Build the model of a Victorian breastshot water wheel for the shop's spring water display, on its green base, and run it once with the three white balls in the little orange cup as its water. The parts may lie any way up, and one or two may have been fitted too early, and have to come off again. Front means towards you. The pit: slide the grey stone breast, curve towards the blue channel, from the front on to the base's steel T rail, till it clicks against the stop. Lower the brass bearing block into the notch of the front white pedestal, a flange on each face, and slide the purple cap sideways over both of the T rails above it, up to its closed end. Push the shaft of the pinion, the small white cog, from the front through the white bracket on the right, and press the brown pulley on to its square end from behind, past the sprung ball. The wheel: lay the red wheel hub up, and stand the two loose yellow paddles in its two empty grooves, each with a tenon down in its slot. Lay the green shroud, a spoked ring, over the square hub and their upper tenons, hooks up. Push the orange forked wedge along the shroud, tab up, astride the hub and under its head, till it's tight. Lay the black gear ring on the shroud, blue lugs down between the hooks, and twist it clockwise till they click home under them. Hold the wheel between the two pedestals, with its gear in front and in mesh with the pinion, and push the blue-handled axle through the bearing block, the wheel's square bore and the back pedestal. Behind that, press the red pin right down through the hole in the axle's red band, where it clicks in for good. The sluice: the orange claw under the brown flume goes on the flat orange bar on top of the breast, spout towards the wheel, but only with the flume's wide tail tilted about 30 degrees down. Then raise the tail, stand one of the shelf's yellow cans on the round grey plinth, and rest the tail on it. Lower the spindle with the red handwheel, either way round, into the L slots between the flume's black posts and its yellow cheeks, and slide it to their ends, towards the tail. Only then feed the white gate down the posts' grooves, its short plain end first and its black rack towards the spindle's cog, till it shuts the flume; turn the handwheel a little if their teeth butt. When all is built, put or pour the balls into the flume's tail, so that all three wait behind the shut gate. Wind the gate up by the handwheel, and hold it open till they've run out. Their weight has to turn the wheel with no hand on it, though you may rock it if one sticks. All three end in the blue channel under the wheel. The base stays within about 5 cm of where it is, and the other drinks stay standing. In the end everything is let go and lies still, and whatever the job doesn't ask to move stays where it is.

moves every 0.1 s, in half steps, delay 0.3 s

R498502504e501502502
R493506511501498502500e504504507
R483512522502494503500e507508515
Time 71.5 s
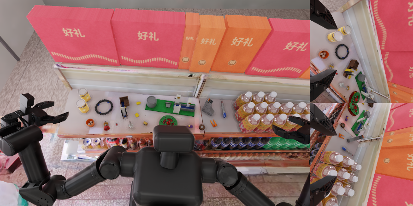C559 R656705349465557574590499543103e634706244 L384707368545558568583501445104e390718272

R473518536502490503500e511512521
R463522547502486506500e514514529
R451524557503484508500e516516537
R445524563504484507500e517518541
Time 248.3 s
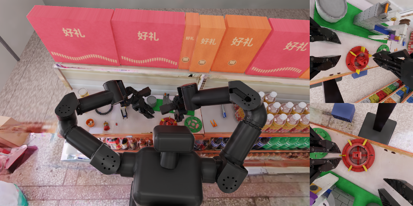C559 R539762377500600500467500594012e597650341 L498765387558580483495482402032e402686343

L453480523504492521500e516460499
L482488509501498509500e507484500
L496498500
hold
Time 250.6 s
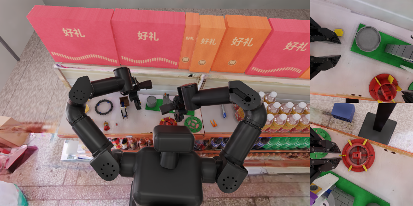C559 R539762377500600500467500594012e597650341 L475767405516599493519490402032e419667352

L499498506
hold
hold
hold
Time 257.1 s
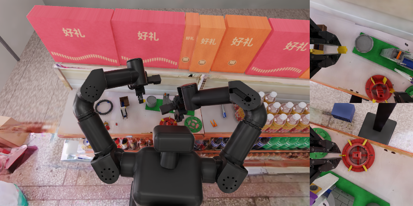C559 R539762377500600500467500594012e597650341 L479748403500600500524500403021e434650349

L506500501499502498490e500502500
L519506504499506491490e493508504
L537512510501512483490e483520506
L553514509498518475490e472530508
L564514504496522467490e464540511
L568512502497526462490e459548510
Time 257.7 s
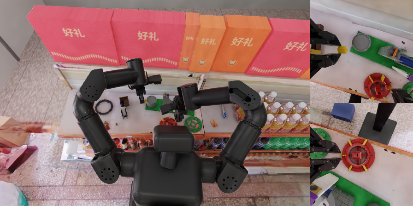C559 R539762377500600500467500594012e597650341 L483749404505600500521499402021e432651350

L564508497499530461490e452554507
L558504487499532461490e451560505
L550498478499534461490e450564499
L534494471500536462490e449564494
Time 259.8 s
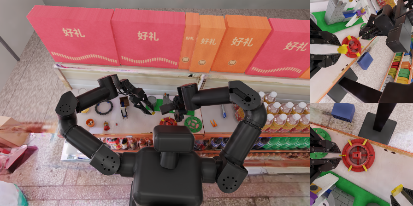C559 R539762377500600500467500594012e597650341 L498749383561572468438518424021e402687343

R491492513509494504500e505494492
R469472536530476514500e519480474
R434440546550456527500e536466452
R409410524558442536500e548460434
R394396486554438541500e548462427
R405406454541448535500e539470435
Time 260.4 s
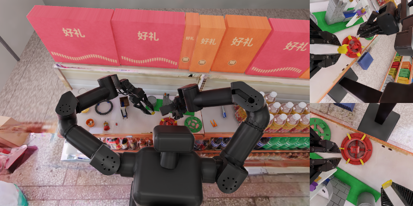C559 R533758383491598516456482588012e599647337 L498749383561573468438518424021e402687343

R441438455526466522500e525482458
R481476477510486508500e512494481
R501498497
hold
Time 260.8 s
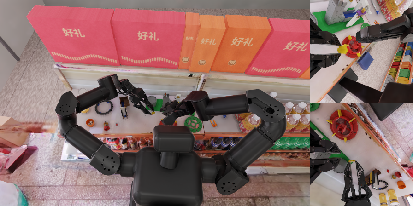C559 R513739380455581537438441552012e607641326 L498749383561573468438518424021e402687343

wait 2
R491506501503494505500e502506506
R469514496511482514500e506520520
R459524483513472520500e509532530
R469528473506476517500e509528525
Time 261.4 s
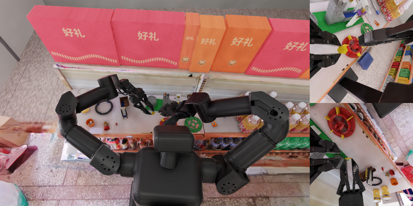C559 R511737378450578538437438547012e609641324 L498749383561573468438518424021e402687343

R490520485500492507500e506514513
R498508494
hold
hold
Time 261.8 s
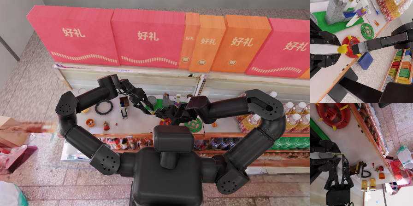C559 R504740376436568535439427532012e610645328 L498749383561573468438518424021e402687343

hold
R496504500500500500506
R493508504500500500506
R493508504499500498505
R493506504
R492506505
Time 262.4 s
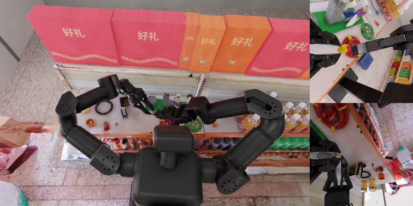C559 R503741376436568534439427532014e610646329 L498749383561573468438518424021e402687343

R493506504
R494506506
R494506506
R494506506
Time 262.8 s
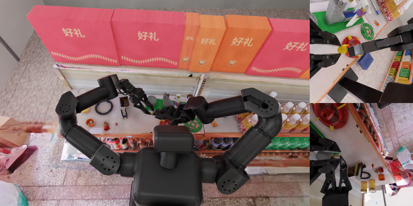C559 R502743376436569534439428532017e608646331 L498749383561573468438518424021e402687343

R493504504
R493504504
R493506504
R493506504
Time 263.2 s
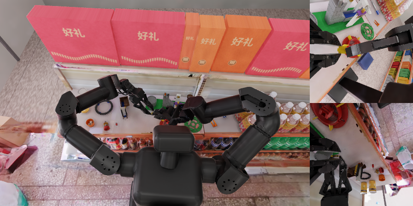C559 R501744377436569534439428532017e606646333 L498749383561573468438518424021e402687343

R493506504
R494504506
R498502504498500501482
R498500501498500501482
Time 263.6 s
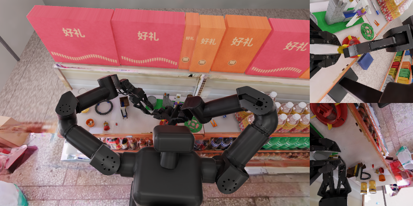C559 R500745378436569534439428532017e605647334 L498749383561573468438518424021e402687343

R499500503500500500489
hold
hold
hold
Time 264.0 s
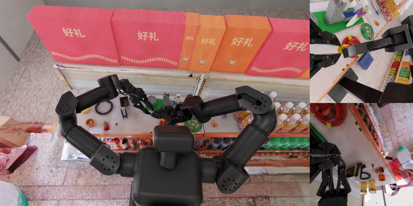C559 R499745378436569534439428533003e604647335 L498749383561573468438518424021e402687343

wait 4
R505490497 L500500500500500500514
R508480495 L500500500500500500513
R509474492 L500500500500500500509
R505476490
R504478491
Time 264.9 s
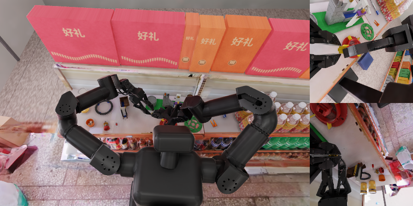C559 R500744378436569534439428533003e605647334 L498749383561573468438518424026e402687343

R504480491
R509462485 L480478510
R516442480 L461454520
R508456490 L475462520
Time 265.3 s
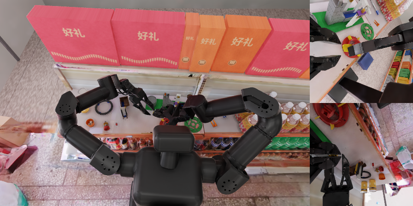C559 R502741377437570534439428533003e608645330 L498749383561573468438518424032e401687342

R500480496 L495484510
R497496492 L502496499
R497498495 L502496499
R498498497 L502496499
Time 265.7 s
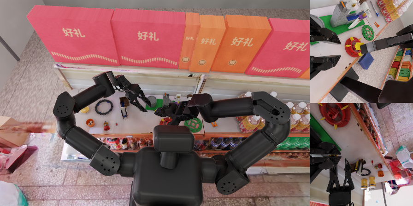C559 R504733375437569534439428533003e612643324 L493744386560573468438518424032e400686341

R498498497
R498498497
R498498497
R498498497
R498498497
hold
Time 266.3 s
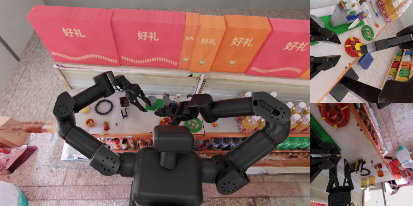C559 R504733374436569534439428533004e613643323 L493744386561573468438518424032e400686341

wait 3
R510474489
R520450480
R514460491
R503486501
R502500499
hold
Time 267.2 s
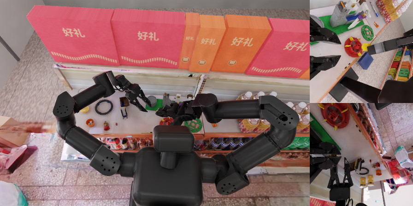C559 R506728372436569533439428533004e616643319 L493744386561573468438518424032e400686341

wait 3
R503508512496506498497e495502508
R509526537489518493497e483506530
R517550560475534487497e470516557
R520574561462544481497e458528579
R516592537451548479497e446542591
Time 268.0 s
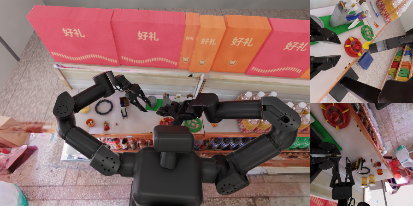C559 R507728374438571535439429537004e615643320 L493744386561573468438518424032e400686341

R508604495441548478497e443556593
R499600453435542480497e444566587
R488582425435532484497e449568573
R483556421446524489497e459558554
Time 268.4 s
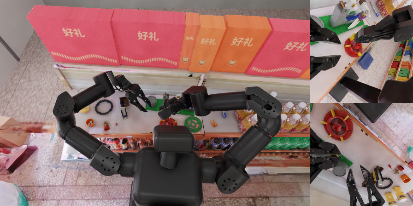C559 R513744383462588527450455574004e607649334 L493744386561573468438518424032e400686341

R484530444465514494497e474540533
R489512479486504497497e488518515
R496504498
R498500501
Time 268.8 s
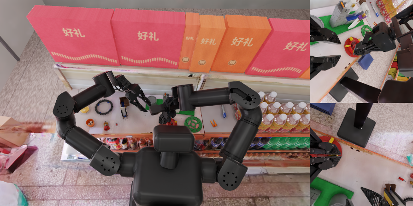C559 R512758369475597495466496594004e598660347 L493744386561573468438518424032e400686341

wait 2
R500504500
R500508500
R501510502501500502497
R501512502
R503510498
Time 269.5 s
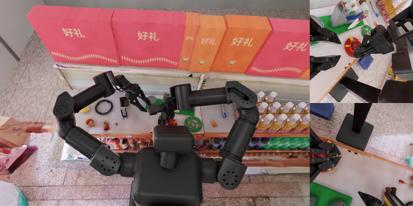C559 R511759367476597491467500594004e597662349 L493744386561573468438518424032e400686341

R502510499
R502510499
R503512501
R503512501
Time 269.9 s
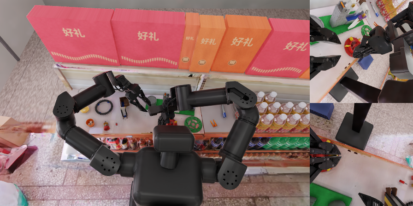C559 R511761367475597492467499594004e597663349 L493744386561573468438518424032e400686341

R503512501
R503512501
R502510499
R502510499
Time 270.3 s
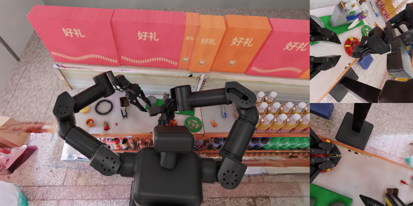C559 R511762367475596492467499594004e597664349 L493744386561573468438518424032e400686341

R502512499
R502512499
R502512499
R500512500
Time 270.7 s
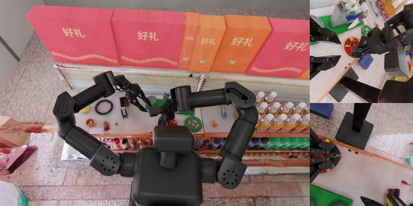C559 R511764367475596492467499594004e597665350 L493744386561573468438518424032e400686341

R502512499
R503512501
R501510502
R500510500
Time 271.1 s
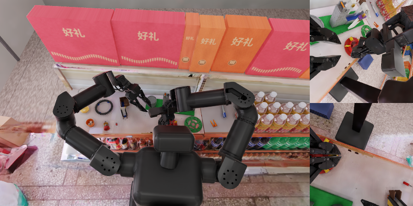C559 R511766367475596492467499594004e597666350 L493744386561573468438518424032e400686341

R501512502
R503512501
R503512501
R500500500
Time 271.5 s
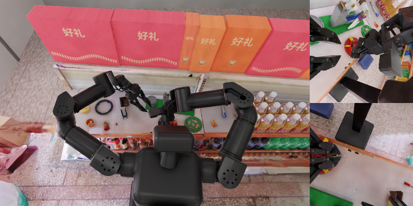C559 R511767367475596492467499594004e597666350 L493744386561573468438518424032e400686341

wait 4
R500502500500500500514
R500502500500500500510
R500500500500500500507
hold
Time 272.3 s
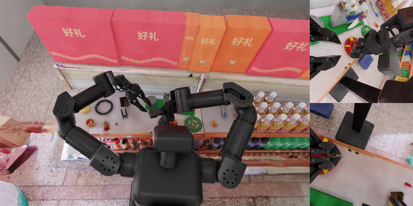C559 R511768367475597492467500594004e597667351 L493744386561573468438518424032e400686341

hold
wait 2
R507452503500500500537
R512404504500500500537
R504426514504500502528
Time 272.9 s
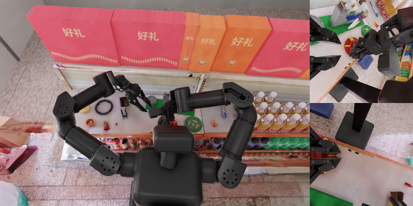C559 R511768367475597492467499594012e597666350 L493744386561573468438518424032e400686341

R499474510504500502511
hold
hold
hold
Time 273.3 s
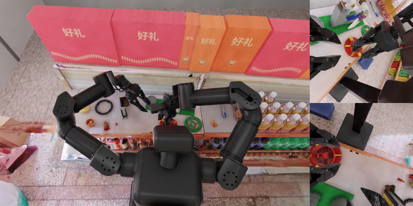C559 R513756368475596492467500594047e599661347 L493744386561573468438518424032e400686341

hold
Re500500500
R500498507502496503500e508504497
R500494514504490507500e519510497
R503492519504486510500e530518495
R508492521505482511500e540524492
R519494523506480513500e546528487
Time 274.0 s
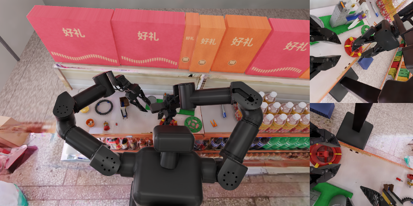C559 R513755369473596493464497593048e601661346 L493744386561573468438518424032e400686341

R531500519506476510500e552530481
R547506515508474505500e553534479
R560512509510472501500e555536475
R574520505511470495500e555536470
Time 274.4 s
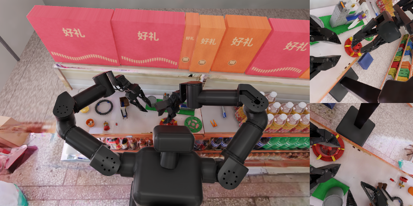C559 R515753374467594493451489586048e609666344 L493744386561573468438518424032e400686341

R589528498510468489500e553538469
R599536496509470485500e551538465
R606540495510472482500e548534463
R606542492508474479500e541532464
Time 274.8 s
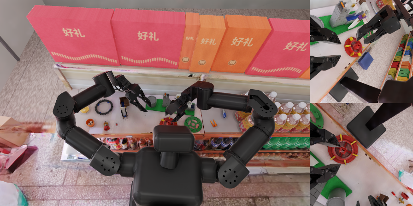C559 R529755377470595495432483571048e620673339 L493744386561573468438518424032e400686341

R605540490507478477500e535528466
R595536490505482478500e532524468
R581530489503486482500e525520472
R561522492503488486500e518516479
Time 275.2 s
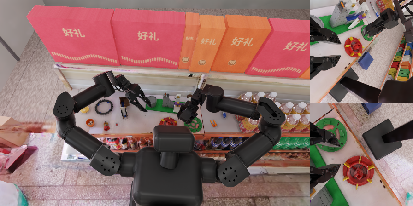C559 R551763377486599498416489553048e628679332 L493744386561573468438518424032e400686341

R539514494502494492500e510508486
R514506496e504504495
R503502498
hold
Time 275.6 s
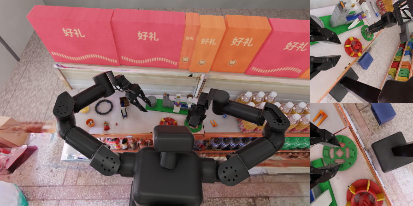C559 R566768375499600501410498544048e633683327 L493744386561573468438518424032e400686341

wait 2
R500504500
R500506500
R500508500
R500510500
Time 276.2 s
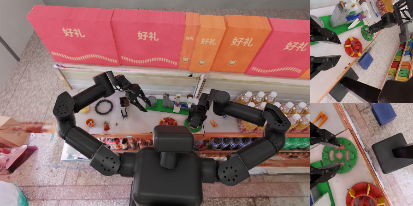C559 R567768375499600500410499544048e634683326 L493744386561573468438518424032e400686341

R500512500
R500512500
R502510499
R502510499
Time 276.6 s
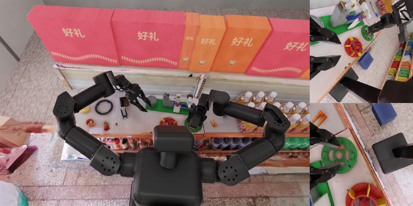C559 R567770375499600501410499543048e634684326 L493744386561573468438518424032e400686341

R500508500
R500504500
hold
hold
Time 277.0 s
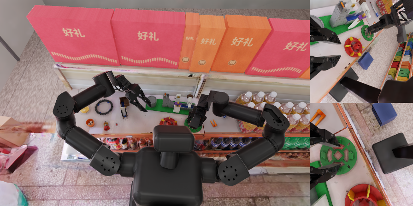C559 R567771375499600501410499543048e633684326 L493744386561573468438518424032e400686341

R501506502
R500508500
R502508499
R502508499
R500508500
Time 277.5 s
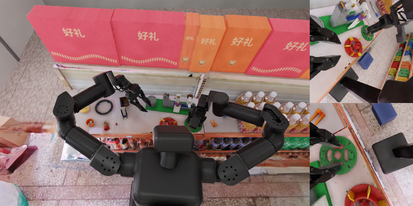C559 R567772375499600501410499544048e633684327 L493744386561573468438518424032e400686341

R500506500
R500508500
R500510500
R500500500
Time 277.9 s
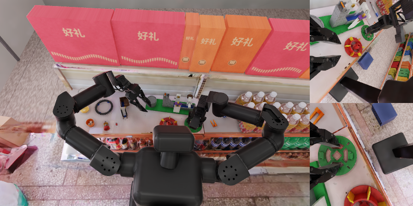C559 R567773375499600500410499544048e633685327 L493744386561573468438518424032e400686341

hold
R500498500
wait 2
R500496500
R500496500500500500480
R500496500500500500480
R500498500500500500485
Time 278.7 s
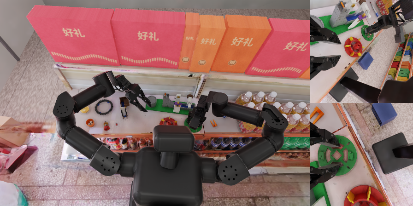C559 R567773375499600500410499544048e633685327 L493744386561573468438518424032e400686341

R498498501501500502490
R498498501501500502490
R500498500500500500490
hold
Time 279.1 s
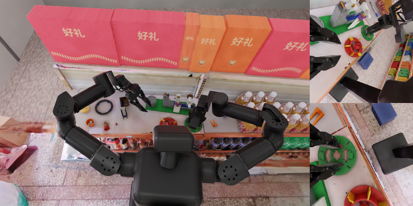C559 R567773375499600500410499544040e633685327 L493744386561573468438518424032e400686341

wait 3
R498464494
R498430485
R497414476
R495416463
R494416457
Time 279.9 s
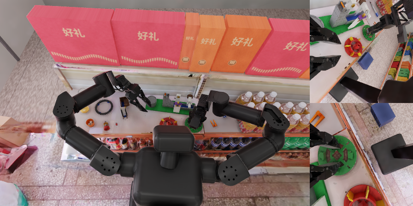C559 R567769373500600499410500544040e634683325 L493744386561573468438518424032e400686341

R494414457
R498448478
R499484498
hold
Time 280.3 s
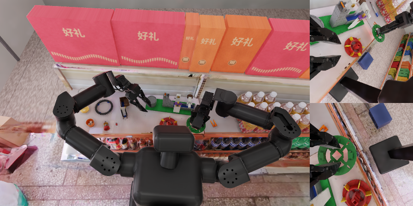C559 R566752365500600499410500544040e637679319 L493744386561573468438518424032e400686341

hold
R493502504e495498508
R468508518e479490537
R435516532499500498490e453484572
R405524536e429484597
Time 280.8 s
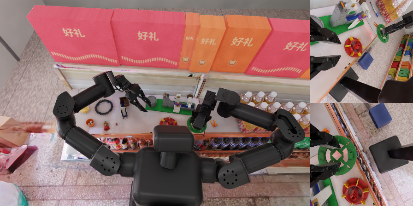C559 R566747363499600500410499544040e637678318 L493744386561573468438518424032e400686341

R382532534e409488607
R371536525e397496603
R374536513e396504589
R392532502498496501490e411510565
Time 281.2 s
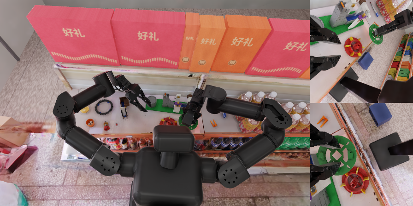C559 R551751370500600500411500545040e627675332 L493744386561573468438518424032e400686341

R430522497e444510538
R470510498e476506515
R493502500
hold
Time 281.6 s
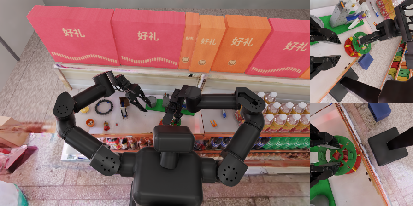C559 R528757373500600500410500543040e609675347 L493744386561573468438518424032e400686341

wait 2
R499504503
R499508503
R499508503500502500490
R500510500
R500512500
